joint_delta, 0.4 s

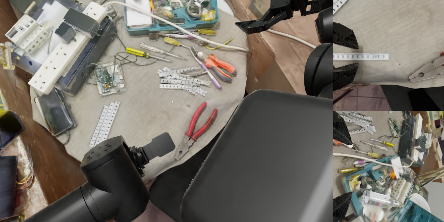R joints 35 -8 -58 -139 -4 43 73, 265 -444 157, 74 30 -60, 37 -93 0, 95. L joints -86 34 -110 -142 42 81 -23, 243 102 29, 1 0 -100, -90 43 -1, 32. Camera 172 29 779, 12 -16 -98, -81 -59 0

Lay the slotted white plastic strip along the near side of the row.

L497488470527522474537499
